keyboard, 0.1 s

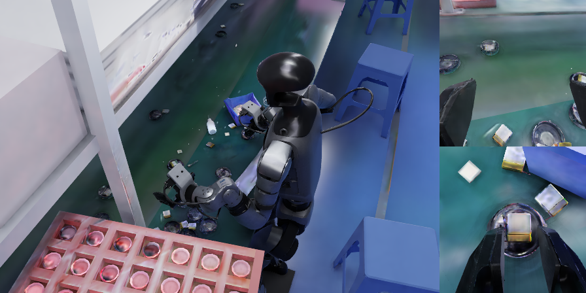R 110 1025 1121, -42 82 38, 66 0 75, 28. L -159 916 770, -76 32 57, 58 -8 81, 80. Camera 1047, 0 70 71, 100 0 0

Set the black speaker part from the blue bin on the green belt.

R> r6 z8
